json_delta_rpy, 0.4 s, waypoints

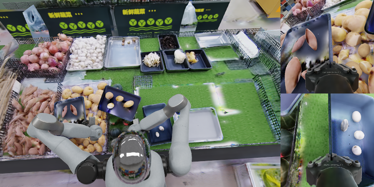R 343 -106 21, 29 -36 -89, 4 -92 39, 5. L 451 417 76, 61 49 -63, 24 -87 -44, 5. Camera -128 -30 1363, 53 -2 -85, -6 -100 -1

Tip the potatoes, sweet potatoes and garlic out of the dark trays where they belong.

{"right": {"position": {"x": 0.1, "y": -0.6, "z": 1.5}, "rotation": {"roll": -0.2, "pitch": 0.0, "yaw": 0.1}, "grip": 0.00}, "left": {"position": {"x": 2.8, "y": -1.4, "z": 3.4}, "rotation": {"roll": 0.1, "pitch": -0.4, "yaw": -0.2}, "grip": 0.00}}
